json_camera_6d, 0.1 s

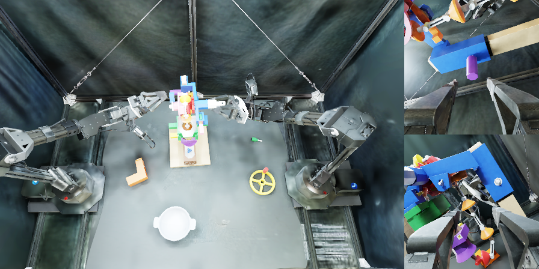R 34 -104 881, -94 -16 -31, -19 -52 83, 41. L -134 -135 883, 94 -34 7, -4 9 100, 37. Camera 1043, 2 -43 -90
{"right": {"position": [0.034, -0.104, 0.881], "rotation": [0.293, -0.839, -0.458, -0.187, -0.520, 0.834], "gripper": 0.041}, "left": {"position": [-0.134, -0.135, 0.883], "rotation": [0.345, 0.936, -0.067, -0.044, 0.088, 0.995], "gripper": 0.037}}

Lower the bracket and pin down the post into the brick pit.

{"right": {"position": [0.017, -0.121, 0.879], "rotation": [0.378, -0.723, -0.579, -0.173, -0.670, 0.722], "gripper": 0.047}, "left": {"position": [-0.133, -0.134, 0.883], "rotation": [0.341, 0.938, -0.064, -0.044, 0.084, 0.996], "gripper": 0.037}}
